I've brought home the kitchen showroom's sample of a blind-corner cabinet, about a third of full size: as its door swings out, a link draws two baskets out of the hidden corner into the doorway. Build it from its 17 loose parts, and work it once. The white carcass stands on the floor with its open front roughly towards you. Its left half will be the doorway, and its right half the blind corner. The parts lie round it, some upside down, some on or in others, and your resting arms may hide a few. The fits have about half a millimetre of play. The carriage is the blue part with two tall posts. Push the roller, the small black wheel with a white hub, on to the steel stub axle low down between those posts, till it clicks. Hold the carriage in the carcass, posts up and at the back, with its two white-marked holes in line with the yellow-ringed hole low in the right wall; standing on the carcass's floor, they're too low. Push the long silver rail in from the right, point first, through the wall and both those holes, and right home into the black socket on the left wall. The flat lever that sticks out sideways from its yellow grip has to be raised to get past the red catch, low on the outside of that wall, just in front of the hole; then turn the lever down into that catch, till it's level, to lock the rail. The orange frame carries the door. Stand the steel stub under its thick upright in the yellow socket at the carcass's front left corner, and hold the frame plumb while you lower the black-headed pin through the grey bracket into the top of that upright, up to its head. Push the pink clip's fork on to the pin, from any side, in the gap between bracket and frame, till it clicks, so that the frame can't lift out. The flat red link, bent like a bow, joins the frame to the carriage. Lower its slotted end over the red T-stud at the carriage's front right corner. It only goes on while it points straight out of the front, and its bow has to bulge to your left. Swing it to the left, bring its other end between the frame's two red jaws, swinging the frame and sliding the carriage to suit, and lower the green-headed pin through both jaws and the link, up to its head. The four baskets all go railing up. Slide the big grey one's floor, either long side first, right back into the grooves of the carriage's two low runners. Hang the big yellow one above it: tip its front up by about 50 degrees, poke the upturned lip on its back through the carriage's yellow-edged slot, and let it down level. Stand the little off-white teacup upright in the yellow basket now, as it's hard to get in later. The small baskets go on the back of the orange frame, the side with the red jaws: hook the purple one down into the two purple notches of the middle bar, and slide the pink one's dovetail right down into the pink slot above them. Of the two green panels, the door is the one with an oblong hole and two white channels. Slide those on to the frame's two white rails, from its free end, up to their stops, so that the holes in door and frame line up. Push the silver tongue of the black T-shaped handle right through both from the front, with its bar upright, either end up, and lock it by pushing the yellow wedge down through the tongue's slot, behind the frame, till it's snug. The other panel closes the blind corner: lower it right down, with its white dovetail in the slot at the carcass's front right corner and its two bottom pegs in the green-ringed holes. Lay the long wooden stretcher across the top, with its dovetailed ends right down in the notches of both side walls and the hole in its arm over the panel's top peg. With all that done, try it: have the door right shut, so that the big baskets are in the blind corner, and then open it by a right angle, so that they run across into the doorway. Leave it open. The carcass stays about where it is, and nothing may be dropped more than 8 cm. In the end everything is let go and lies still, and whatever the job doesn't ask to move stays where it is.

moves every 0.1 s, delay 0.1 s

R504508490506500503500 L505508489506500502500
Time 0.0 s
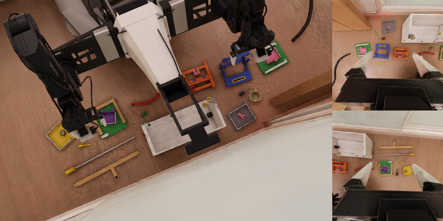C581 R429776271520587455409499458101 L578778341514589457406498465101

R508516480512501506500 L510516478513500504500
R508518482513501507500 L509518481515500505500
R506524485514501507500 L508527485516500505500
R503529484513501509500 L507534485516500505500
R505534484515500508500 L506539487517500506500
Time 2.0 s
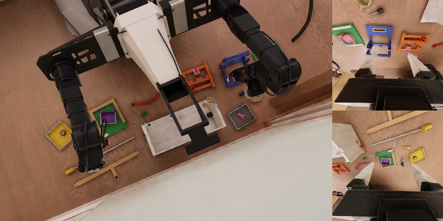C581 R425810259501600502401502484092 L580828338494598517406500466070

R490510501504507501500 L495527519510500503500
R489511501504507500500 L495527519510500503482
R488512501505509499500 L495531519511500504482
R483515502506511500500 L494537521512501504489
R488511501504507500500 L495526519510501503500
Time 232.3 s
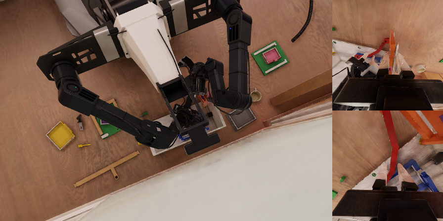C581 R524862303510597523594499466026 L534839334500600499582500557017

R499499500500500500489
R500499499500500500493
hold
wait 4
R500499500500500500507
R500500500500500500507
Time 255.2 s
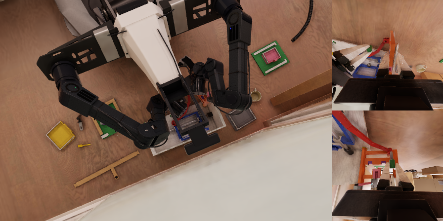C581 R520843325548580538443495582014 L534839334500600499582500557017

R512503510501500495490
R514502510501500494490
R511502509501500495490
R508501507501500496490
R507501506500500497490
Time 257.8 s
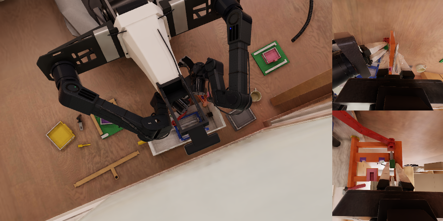C581 R529847332558570542443498582014 L534839334500600499582500557017

R499502499
R499502499
R499502499
R499502499
hold
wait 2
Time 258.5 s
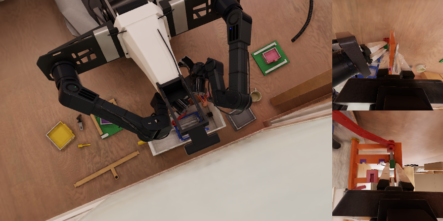C581 R529847332558570542443497582014 L534839334500600499582500557017

hold
R499500499
R498500498
R498500498
R499499498
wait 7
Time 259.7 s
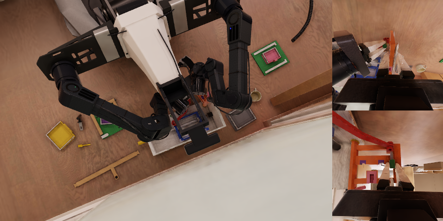C581 R528848332557570543443497582014 L534839334500600499582500557017

hold
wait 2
R500500502499500500490
R500500503
R499501503
R499502502
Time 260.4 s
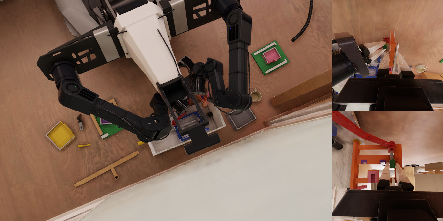C581 R529848331558570542444497583014 L534839334500600499582500557017

R499501502
R499501502
R498501502
R499501502
R499501502
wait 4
R502500499
R503500498
R503499498
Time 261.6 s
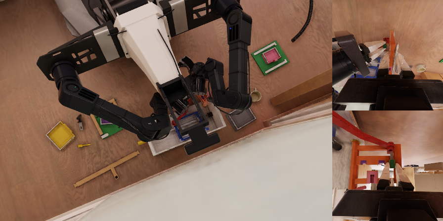C581 R528848332557570542443497582014 L534839334500600499582500557017

R502499499
hold
R502499499
R502499499
hold
hold
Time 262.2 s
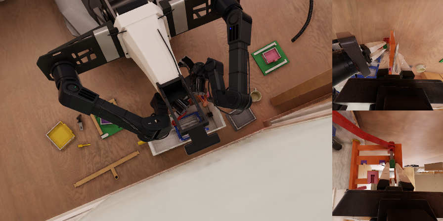C581 R529848332557570542443497582014 L534839334500600499582500557017

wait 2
R500501498502500501490
R500501497504500501490
R500504497503501501490
R501506497
R499508497
R498509499
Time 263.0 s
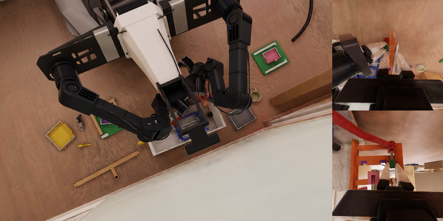C581 R530848331557569544443495582014 L534839334500600499582500557017

R498510501
R497510501
R500500500500500500490
R500500500
hold
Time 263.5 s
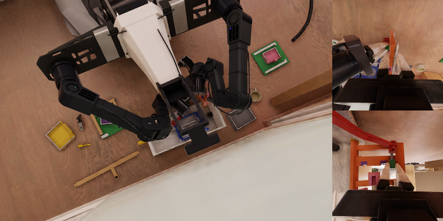C581 R531849332558568545443495582014 L534839334500600499582500557017

hold
R499502499
R499499499
R499497500
R500497500
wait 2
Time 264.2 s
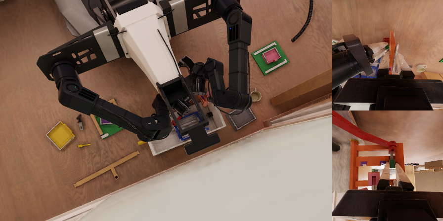C581 R531849331558568544443495582014 L534839334500600499582500557017

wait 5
R498500499
R496500499
R495500499499500501490
R496499498499499502490
R498499498
hold
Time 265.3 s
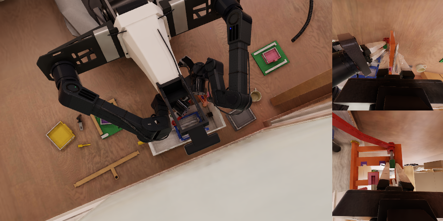C581 R529848331556570544443494582014 L534839334500600499582500557017

hold
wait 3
R501500502
R502499503
R501500502
hold
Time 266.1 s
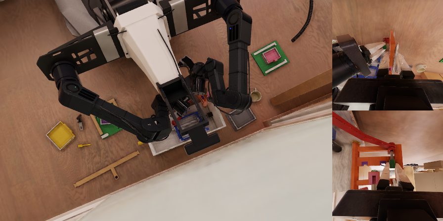C581 R529848331556570544443494582014 L534839334500600499582500557017

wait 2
R501500501500500498490
hold
R500504501
R499507502
R499506502
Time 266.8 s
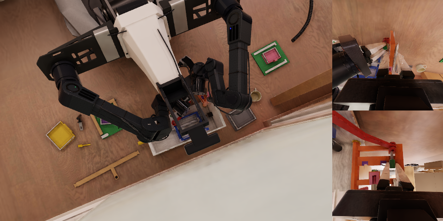C581 R530848331557569544443495582014 L534839334500600499582500557017

R499507501
R500500500
R500500500
hold
hold
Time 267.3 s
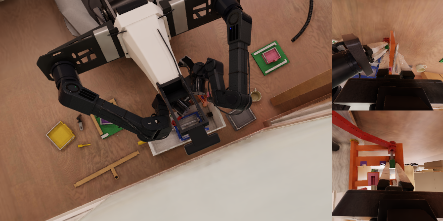C581 R530849332558569545443495582014 L534839334500600499582500557017

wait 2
R500498500
R500496500
R500497500
R500498499
hold
R501499498
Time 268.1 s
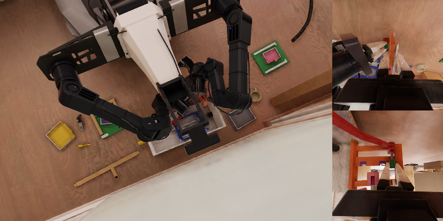C581 R530849332557569544442495582014 L534839334500600499582500557017

R501499498
R501499498
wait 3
R499500499
R498500497
R497500497
R497499497
R498500497
R499500498
R500500499
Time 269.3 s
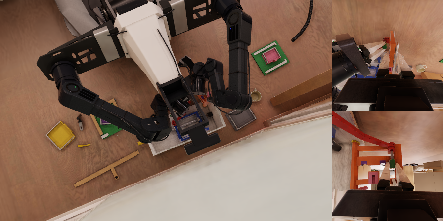C581 R529848331557569544443495582014 L534839334500600499582500557017

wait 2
R499500500499499500490
hold
R500503500
R500505500
R499508500
